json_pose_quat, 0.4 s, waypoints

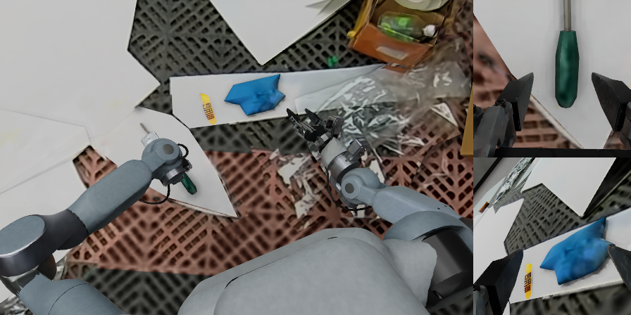R 396 -270 168, 92 14 -37, -13 -78 -61, 79. L 366 127 77, -1 1 -100, 23 -97 -1, 54. Camera 142 28 1333, 16 -7 -98, -38 -92 0
{"right": {"position": [0.396, -0.270, 0.168], "rotation": [0.236, -0.794, 0.233, -0.509], "gripper": 0.079}, "left": {"position": [0.366, 0.127, 0.077], "rotation": [0.004, -0.993, -0.118, 0.002], "gripper": 0.054}}

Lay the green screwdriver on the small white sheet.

{"right": {"gripper": 0.080}, "left": {"position": [0.347, 0.143, 0.148], "rotation": [-0.003, -0.993, -0.114, 0.003], "gripper": 0.092}}
